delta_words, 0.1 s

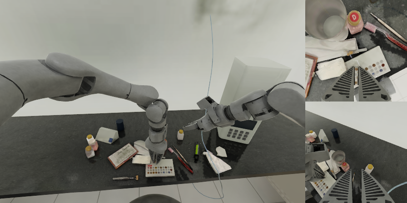R 189 448 501, -42 75 51, 77 0 63, 25. L 23 612 413, 0 100 -1, 90 0 -44, 9. Base. Camera 650, 0 50 86, 100 -1 0

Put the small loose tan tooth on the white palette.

R right 0 open 1 L down 6 near 2 tipaway 0 close 3 B500500500
